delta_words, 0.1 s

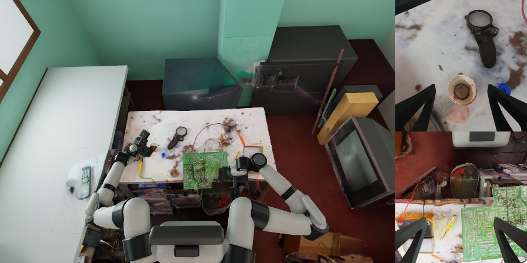R 135 1078 396, -1 100 2, -100 -1 2, 89. L -302 1158 643, 47 66 59, 79 0 -62, 69. Camera 1239, -2 85 53, 100 3 0

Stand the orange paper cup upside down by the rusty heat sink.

L left 6 down 3 near 1 tipaway 1 tipright 1 open 2
